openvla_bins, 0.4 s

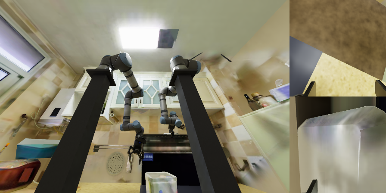R 334 496 1070, 0 96 28, 0 28 -96, 87. L -82 526 662, -12 53 -84, -87 -47 -17, 88. Camera 305, 0 -83 55

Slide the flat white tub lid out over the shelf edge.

128 131 129 128 128 128 255 128 128 128 128 128 128 255
